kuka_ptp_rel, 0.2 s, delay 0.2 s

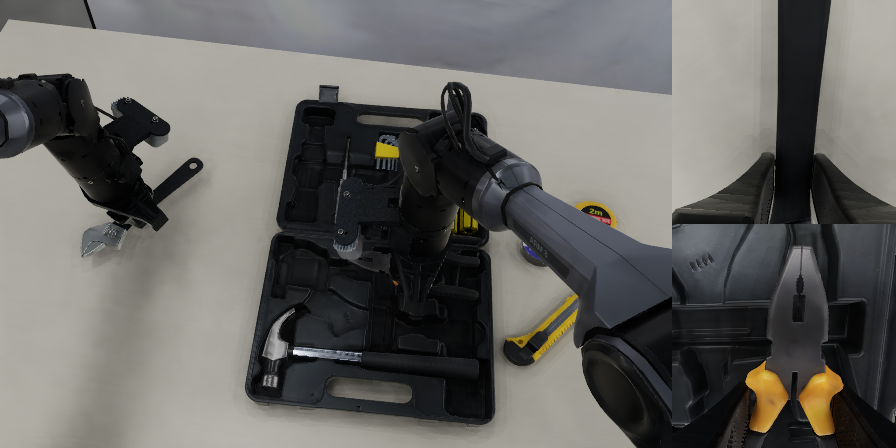R joints 29 126 -96 1 63 -56, 350 -30 67, 3 2 -100, 100 2 3, 43. L joints 4 115 -71 -6 46 41, 387 321 42, 12 -7 -99, -50 -86 0, 20. Camera -7 -2 715, 52 9 -85, 17 -99 0

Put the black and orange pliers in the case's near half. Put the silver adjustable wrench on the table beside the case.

R: PTP_REL {A1 -0.01, A2 0.21, A3 0.76, A4 0.01, A5 -0.96, A6 -0.03}
R: GRIP(0.0)
L: PTP_REL {A1 0.13, A2 0.47, A3 0.72, A4 -0.31, A5 -1.42, A6 0.78}
L: GRIP(0.0)
